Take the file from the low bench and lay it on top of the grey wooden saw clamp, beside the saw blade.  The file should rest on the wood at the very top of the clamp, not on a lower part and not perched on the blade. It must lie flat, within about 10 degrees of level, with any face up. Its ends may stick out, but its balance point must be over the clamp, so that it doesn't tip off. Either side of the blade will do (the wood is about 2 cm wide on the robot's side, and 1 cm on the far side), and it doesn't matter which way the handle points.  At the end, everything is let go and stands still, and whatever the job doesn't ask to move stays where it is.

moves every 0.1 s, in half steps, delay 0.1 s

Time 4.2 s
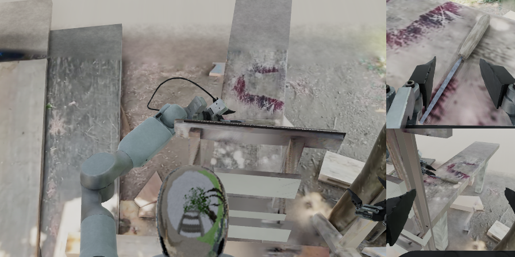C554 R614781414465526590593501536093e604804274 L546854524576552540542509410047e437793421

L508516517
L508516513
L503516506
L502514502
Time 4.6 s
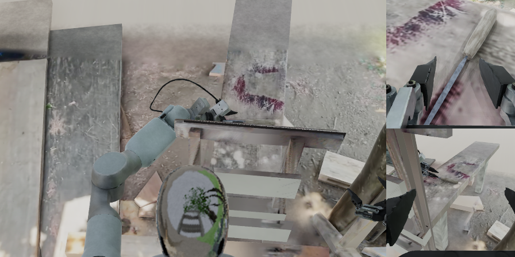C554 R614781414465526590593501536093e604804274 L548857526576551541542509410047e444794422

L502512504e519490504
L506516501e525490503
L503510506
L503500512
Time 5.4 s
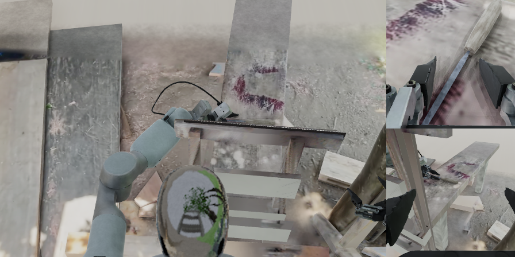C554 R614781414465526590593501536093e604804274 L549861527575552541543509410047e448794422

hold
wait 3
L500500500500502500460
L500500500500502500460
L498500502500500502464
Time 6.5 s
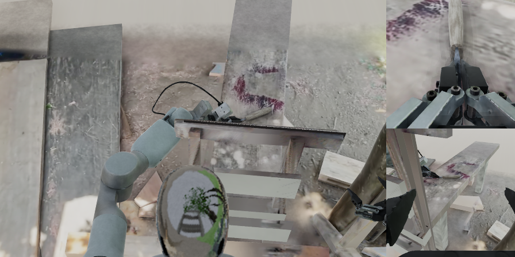C554 R614781414465526590593501536093e604804274 L549861527576552540541509409006e448793422

L496484500
L496470498
L493450495
L493438489
L489432479
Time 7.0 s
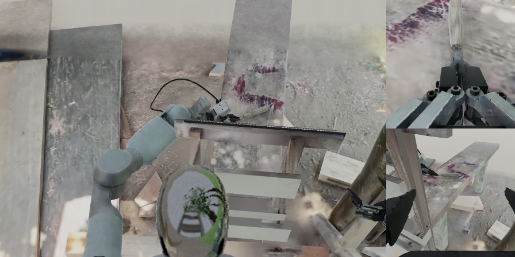C554 R614781414465526590593501536093e604804274 L546854526575553540542509410006e442789423

L487432473
L498456480e466466500
L507480491e492478503
L505498495
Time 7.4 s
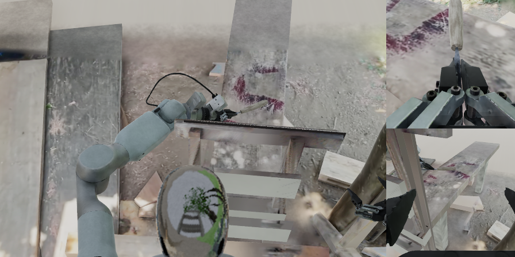C554 R614781414465526590593501536093e604804274 L544846523575552540542509410006e433784423

L504496500
L504492500
L504492502
L504494500
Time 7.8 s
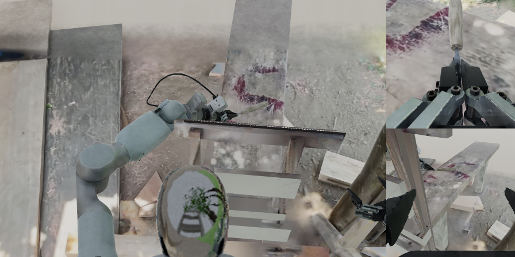C554 R614781414465526590593501536093e604804274 L544846522575552540541509409006e433783423

hold
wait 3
L497480490500504500495
L492462481500508500495
L484430466500514500495
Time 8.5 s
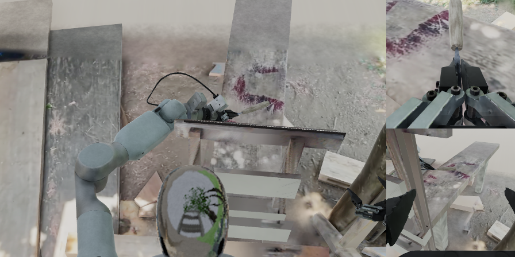C554 R614781414465526590593501536093e604804274 L544842520577552538539510408006e431780422

L480412452500520500495
L479392442500524500495
L476386436500526500495
L476382436502526500495
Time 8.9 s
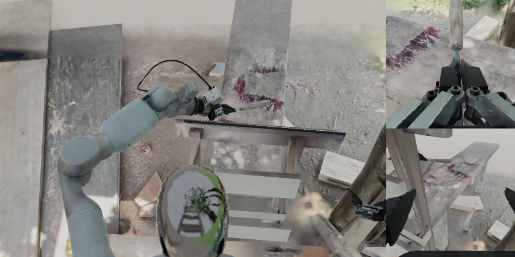C554 R614781414465526590593501536093e604804274 L539822509582552525524509403006e422769421

L477384438502526502495
L477384438500526502495
L475382441500524500495
L473382443500522500495
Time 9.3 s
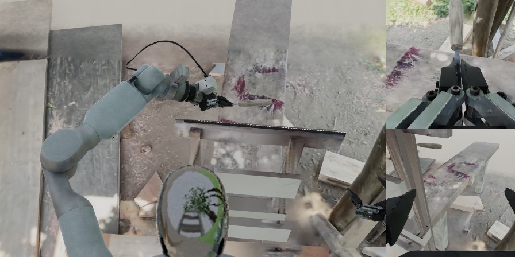C554 R614781414465526590593501536093e604804274 L534798496585552509505509401006e416757417

L475382443500520500495
L480380446502516500495
L480378448502514500495
L486376447500510500495
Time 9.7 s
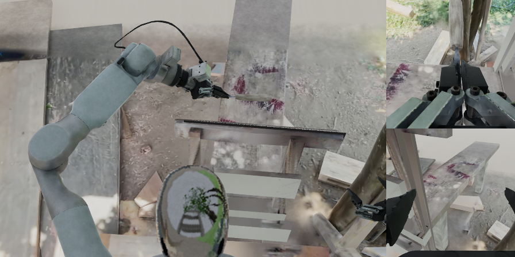C554 R614781414465526590593501536093e604804274 L530774484585553497491509401006e412746413

L490374453
L491394437
L490416417
L492456414
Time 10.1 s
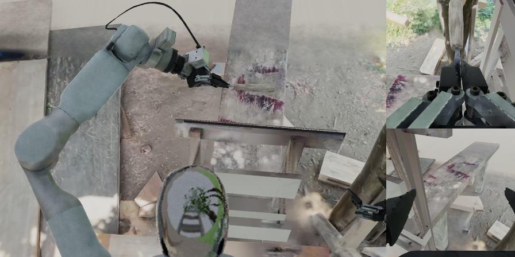C554 R614781414465526590593501536093e604804274 L528752471585552497491509401006e408737407

L495482420
L494504434e464482464
L495506444e470478465
L497508472
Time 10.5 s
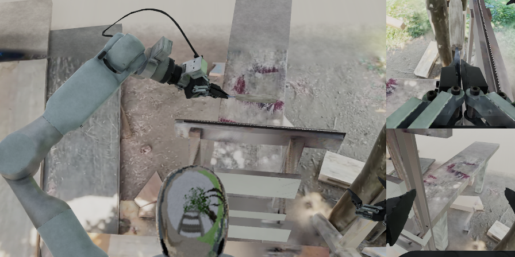C554 R614781414465526590593501536093e604804274 L527749458585552496490510401006e400734401

L499508490
L498504500
hold
hold
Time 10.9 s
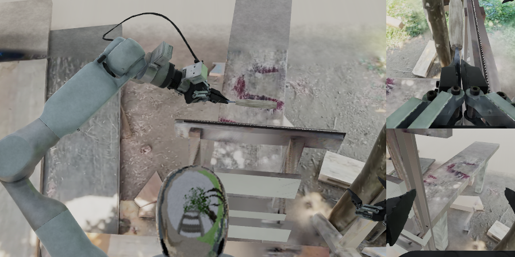C554 R614781414465526590593501536093e604804274 L527750457585552496490509401006e398733398

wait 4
L499504474
L498504448
L500508434
L503510439e478484468
L503512455e487476471
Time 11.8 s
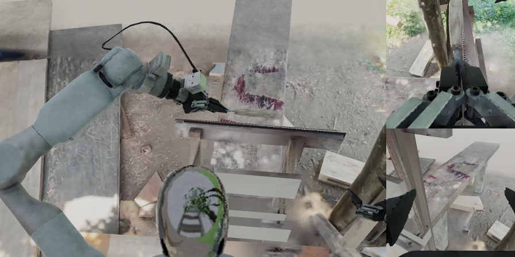C554 R614781414465526590593501536093e604804274 L526751446585552496490509401006e394733394

L501522478
L501528490
L501528494
L500526496e499490494
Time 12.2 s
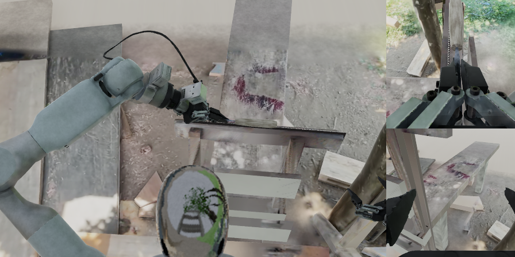C554 R614781414465526590593501536093e604804274 L526754443585552497490510401006e392731391

L500522498e503486492
L500516500
L502512500
L502516500
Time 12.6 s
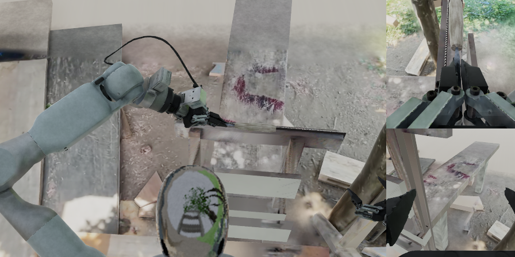C554 R614781414465526590593501536093e604804274 L526758443585552496490509401006e391730390

L500518500
L500516500e504492498
L500512502e504492500
hold
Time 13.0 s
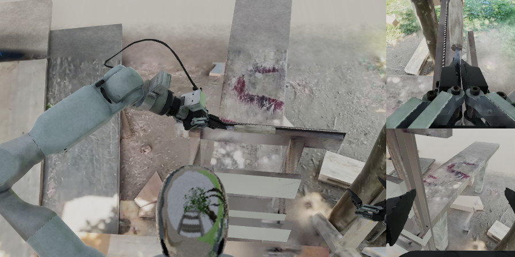C554 R614781414465526590593501536093e604804274 L526760443585552496490509401006e391730390

hold
hold
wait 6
L500500500500502500514
L500500500500502500508
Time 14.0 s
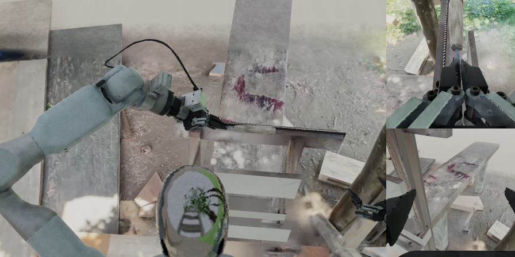C554 R614781414465526590593501536092e604804274 L526760443585552496489510401007e391729390

L500500500500500500505
hold
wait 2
L498490500
L498480500
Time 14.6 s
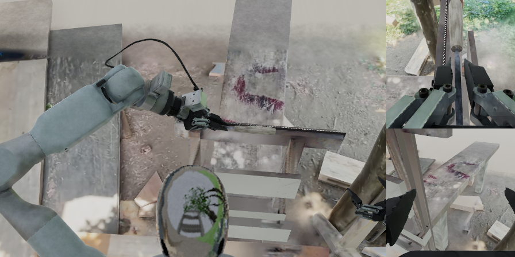C554 R614781414465526590593501536092e604804274 L526760443585552496489509401014e392729389

L496458500500500500519
L492444501500500500519
L480430504502500498537
L472424505502500498528e507464473
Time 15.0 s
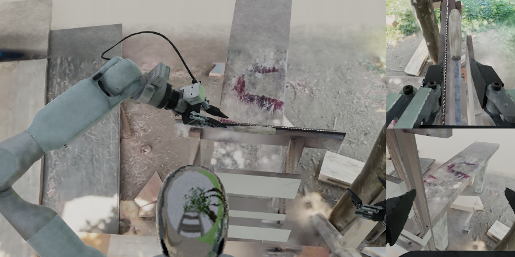C554 R614781414465526590593501536092e604804274 L524750442585552495489509401037e392726388

L472434505502500500518e507462471
L473450507502498502506
L485478506
L495492505
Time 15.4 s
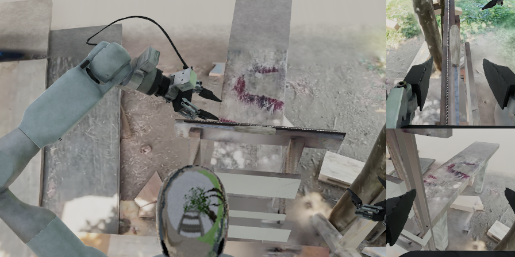C554 R614781414465526590593501536092e604804274 L520740443585552496489510401055e393721384

hold
hold
hold
hold
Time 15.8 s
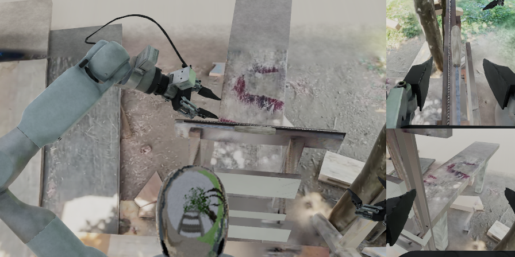C554 R614781414465526590593501536092e604804274 L519740443585552496489509401055e393721384

hold
hold
hold
hold
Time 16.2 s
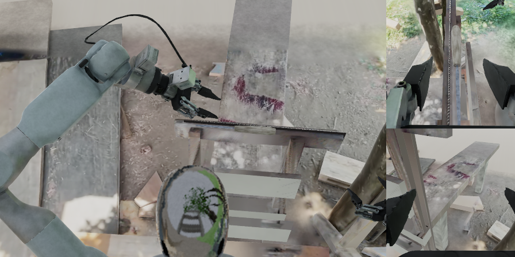C554 R614781414465526590593501536092e604804274 L519740443585552496489509401055e393721384

hold
hold
hold
hold
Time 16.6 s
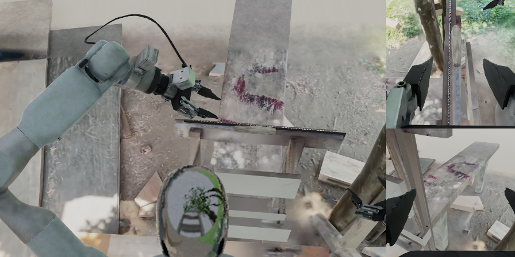C554 R614781414465526590593501536092e604804274 L519740443585552496489509401055e393721384

done
